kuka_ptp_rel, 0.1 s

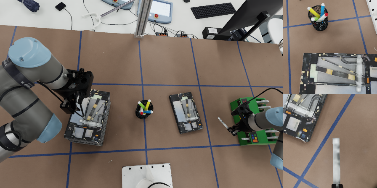R joints 32 -110 126 -66 111 34, 275 -463 121, 0 0 -100, 53 -85 0, 8. L joints -54 -102 -129 -84 -136 45, 390 308 304, -6 -25 -97, -98 19 1, 88. Camera 149 195 980, 36 -18 -92, -7 -98 17

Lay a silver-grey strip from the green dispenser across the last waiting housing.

R: PTP_REL {A1 0.07, A2 1.75, A3 -1.09, A4 -0.66, A5 0.06, A6 -4.19}
R: GRIP(0.0)
